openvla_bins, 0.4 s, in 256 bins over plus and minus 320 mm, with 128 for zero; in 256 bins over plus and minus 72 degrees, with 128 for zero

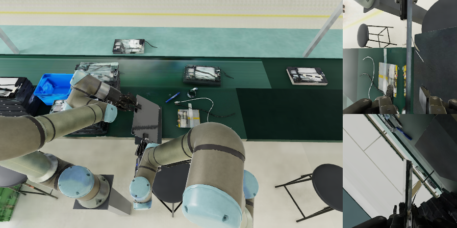R -131 113 931, -4 -84 54, -67 42 61, 9. L -179 -30 974, 74 41 53, -67 42 61, 40. Camera 981, 1 -54 -84

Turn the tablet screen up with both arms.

128 129 129 128 135 123 1 110 119 113 128 127 129 118
